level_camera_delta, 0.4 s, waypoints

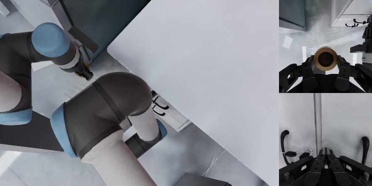R 50 1102 250, 69 30 66, 20 -95 23, 1. L -191 912 290, 5 100 6, 76 0 -65, 48. Camera 1585, 0 97 23, 100 0 0

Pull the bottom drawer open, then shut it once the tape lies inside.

R486517467496496506499 L500537500500500500460
